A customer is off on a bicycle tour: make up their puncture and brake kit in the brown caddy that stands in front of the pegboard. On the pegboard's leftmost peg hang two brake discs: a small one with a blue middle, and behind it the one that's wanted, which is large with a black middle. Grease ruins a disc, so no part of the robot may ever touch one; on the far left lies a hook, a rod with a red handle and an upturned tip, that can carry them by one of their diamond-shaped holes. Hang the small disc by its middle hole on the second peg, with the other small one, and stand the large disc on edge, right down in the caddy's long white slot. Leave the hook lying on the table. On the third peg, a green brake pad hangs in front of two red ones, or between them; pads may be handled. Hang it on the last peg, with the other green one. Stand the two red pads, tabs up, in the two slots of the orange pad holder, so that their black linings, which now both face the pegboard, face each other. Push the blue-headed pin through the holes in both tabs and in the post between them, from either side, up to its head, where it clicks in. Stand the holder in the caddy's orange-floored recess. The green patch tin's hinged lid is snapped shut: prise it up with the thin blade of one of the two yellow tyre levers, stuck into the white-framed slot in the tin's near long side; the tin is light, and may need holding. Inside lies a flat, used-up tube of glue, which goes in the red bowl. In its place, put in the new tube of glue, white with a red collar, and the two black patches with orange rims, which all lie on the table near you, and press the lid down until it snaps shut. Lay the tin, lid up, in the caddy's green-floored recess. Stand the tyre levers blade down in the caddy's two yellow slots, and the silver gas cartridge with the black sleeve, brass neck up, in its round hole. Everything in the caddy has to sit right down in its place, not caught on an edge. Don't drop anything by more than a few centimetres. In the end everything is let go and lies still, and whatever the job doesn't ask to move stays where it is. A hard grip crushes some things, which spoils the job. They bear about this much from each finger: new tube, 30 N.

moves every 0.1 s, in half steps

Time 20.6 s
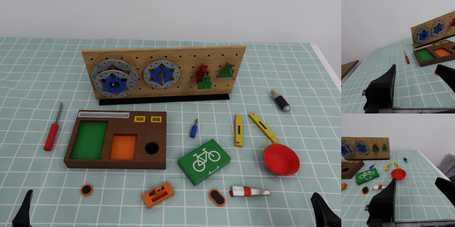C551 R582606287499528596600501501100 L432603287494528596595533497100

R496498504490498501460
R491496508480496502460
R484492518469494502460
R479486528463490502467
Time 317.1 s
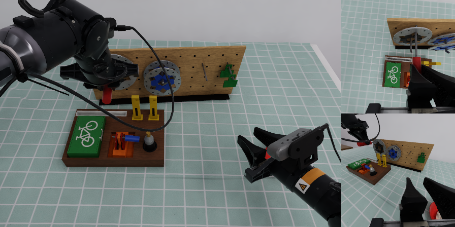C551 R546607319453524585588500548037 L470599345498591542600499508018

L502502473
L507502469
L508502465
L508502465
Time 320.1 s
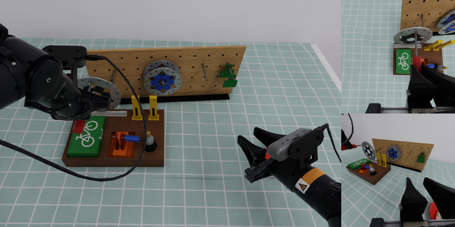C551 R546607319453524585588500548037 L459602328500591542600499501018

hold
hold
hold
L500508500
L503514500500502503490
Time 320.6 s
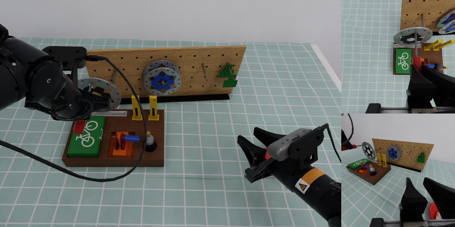C551 R546607319453524585588500548037 L459602328501591542600499501018

L503524500
L503532500
L503538500
L503540500
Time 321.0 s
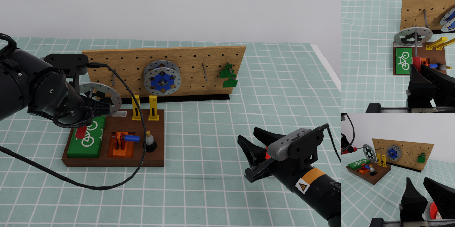C551 R546607319453524585588500548037 L459606328501591542600499501018

L503532500
L500524500500500500490
L501526499
L501530499
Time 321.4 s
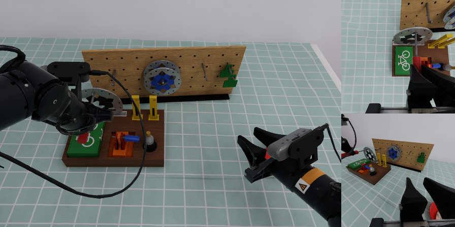C551 R546607319453524585588500548037 L459610327501590543600498500018

L500524500
L500522500
L499522499
L500522497
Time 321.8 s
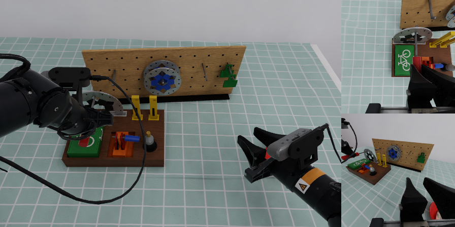C551 R546607319453524585588500548037 L459613327501590543600498501018

L500520494
L500520489
L502518485
L502514485
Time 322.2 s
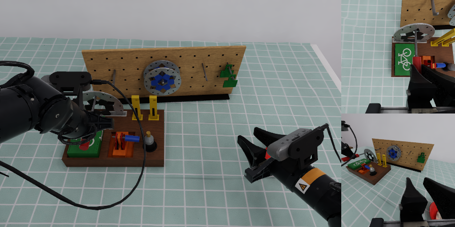C551 R546607319453524585588500548037 L459615326501590543600498501018

L502510487
L500506492
L500502494
L502502496
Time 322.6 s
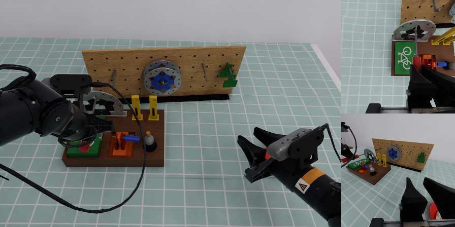C551 R546607319453524585588500548037 L459615325501590543600498501018

L502502496
L502502496
L499502496
L499502496
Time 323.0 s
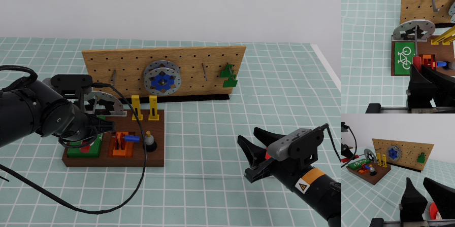C551 R546607319453524585588500548037 L460615325501590543600499501018

L497502497
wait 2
L497502494
L499502490
L501502486
L502502482
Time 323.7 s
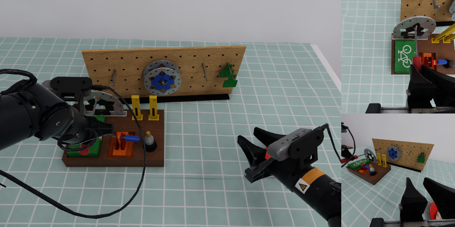C551 R546607319453524585588500548037 L460615323501590543600499500018

L497502476
L494502470496500501490
L482502475497502500490
L472500482499504496490
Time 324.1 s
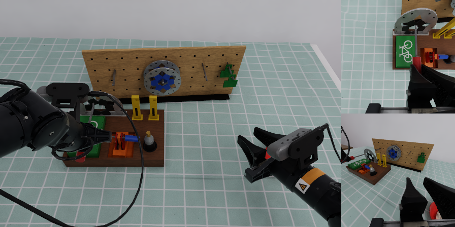C551 R546607319453524585588500548037 L458616319500591542600500500018

L455500490500506494490
L441500498503506492490
L435500503506506492490
L433500505507506493490
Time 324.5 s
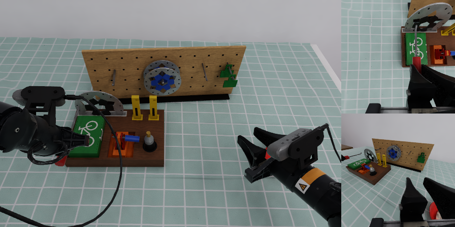C551 R546607319453524585588500548037 L448616317504591541600497497018

L436504505509506495490
L435508506509506497490
L438518506508506500490
L439526508507506502490
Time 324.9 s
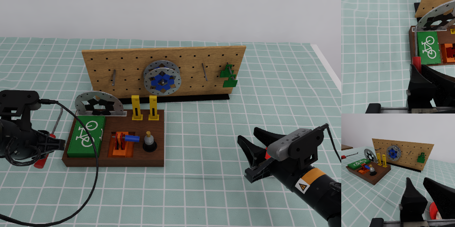C551 R546607319453524585588500548037 L437618317507590544600495494018

L445540508504506502490
L449552507501508501490
L453560505498510504490
L456564506497512506490
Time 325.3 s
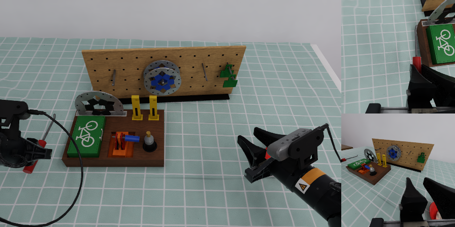C551 R546607319453524585588500548037 L430626317509590543599497488018

L462562506497510506490
L463558504497508506490
L473550503
L480542502
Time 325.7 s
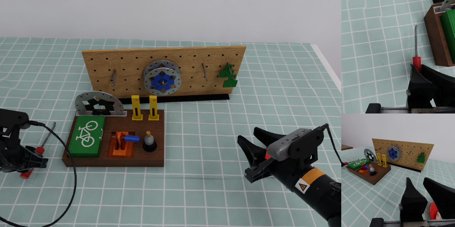C551 R546607319453524585588500548037 L425634317509590542598499482018

L487534501
L490528501
L492520500
L492514500
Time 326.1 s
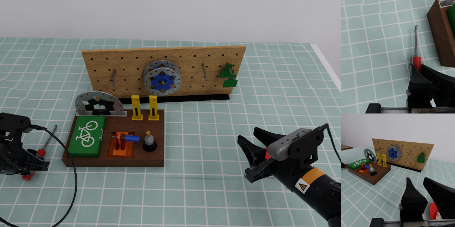C551 R546607319453524585588500548037 L425637317509590543598499481018

L493512498
L493510498
L493510498497496500517
L494510497497496500517
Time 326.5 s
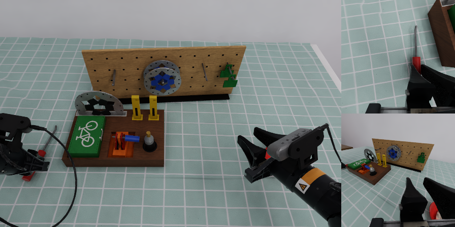C551 R546607319453524585588500548037 L425637317508590542598499482026

L496508498499496499513
L497506500
L499504499
hold
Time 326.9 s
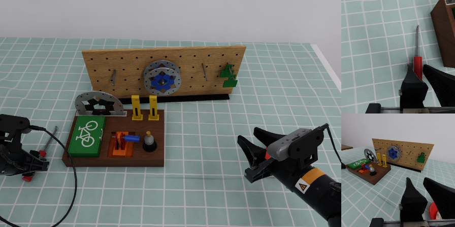C551 R546607319453524585588500548037 L424638317508590542599499483033

hold
L500490494
L500480492
L502456485
L501436480
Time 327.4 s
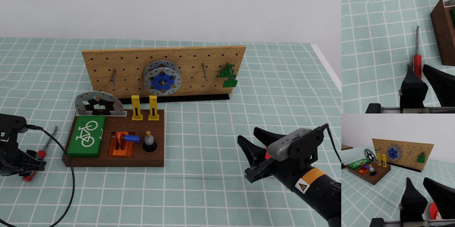C551 R546607319453524585588500548037 L423635316507590542599499484033

L501426477
L497424479
L496444487
L497466494
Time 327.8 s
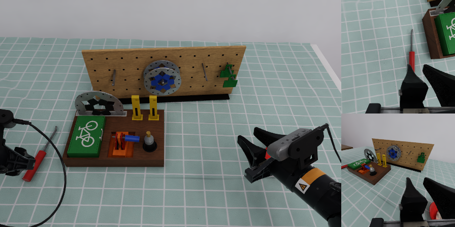C551 R546607319453524585588500548037 L423626312509591541599498484033

L500482500
L500486503
L500486506
L500488506
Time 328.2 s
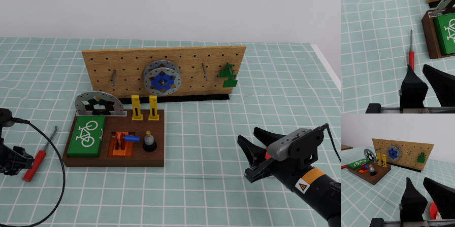C551 R546607319453524585588500548037 L423625312508591541599498483033

L500492503
hold
hold
hold
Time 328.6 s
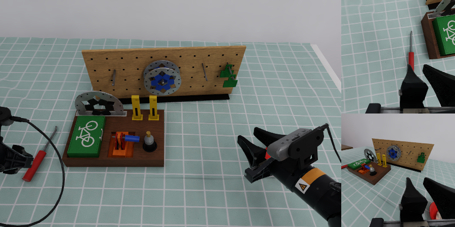C551 R546607319453524585588500548037 L423624312508590542599499483033

hold
hold
hold
hold
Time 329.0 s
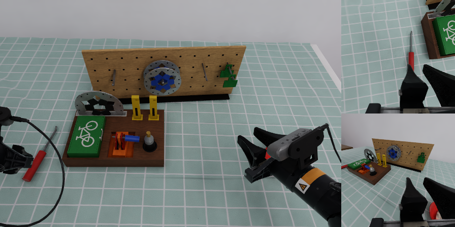C551 R546607319453524585588500548037 L423624312508590542599499483033

hold
hold
hold
hold
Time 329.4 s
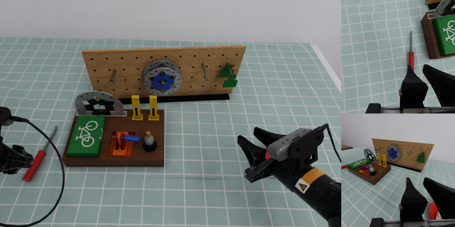C551 R546607319453524585588500548037 L423624312508590542599499483033

hold
hold
hold
hold
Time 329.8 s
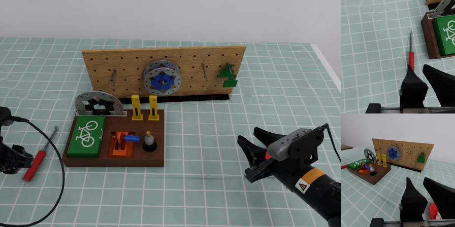C551 R546607319453524585588500548037 L423624312508590542599499483033

done
